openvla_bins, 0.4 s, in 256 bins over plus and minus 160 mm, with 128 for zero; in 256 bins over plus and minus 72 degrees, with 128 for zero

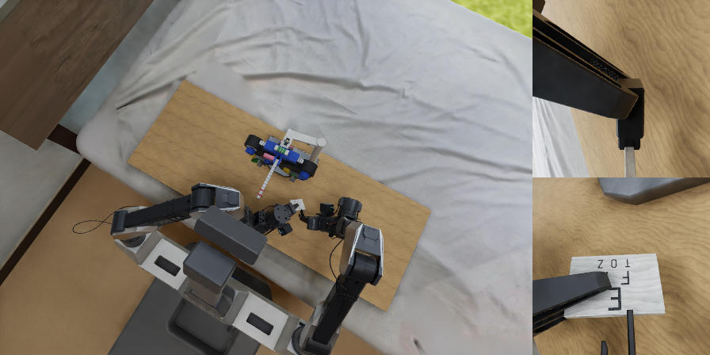R 140 146 1128, -64 -11 76, 77 -1 64, 17. L 107 107 1141, 68 -28 68, -56 40 73, 5. Camera 1229, 0 -23 -97

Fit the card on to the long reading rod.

128 128 128 128 128 128 86 128 128 128 128 128 128 0
